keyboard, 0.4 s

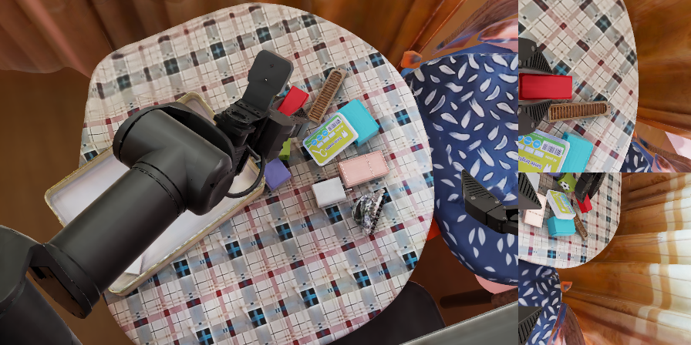R 309 774 230, -37 59 72, 89 1 46, 108. L 45 927 345, 30 83 48, 86 -1 -52, 31. Camera 970, 0 97 25, 100 0 0

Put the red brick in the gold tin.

L> a52 r60 s31 e5 j1 x31
